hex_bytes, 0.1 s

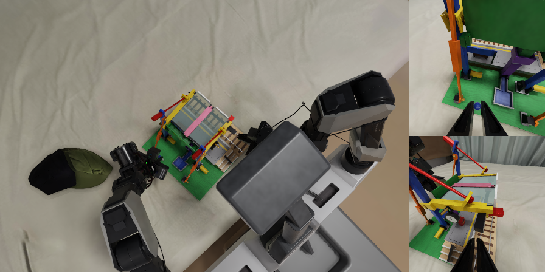R 118 897 186, -63 71 32, 45 0 89, 2. L -155 971 131, 23 87 44, 89 0 -46, 9. Camera 1060, 0 98 21, 100 0 0

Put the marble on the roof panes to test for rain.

8048077F48108007F9FC68218037FA80C810807FFF
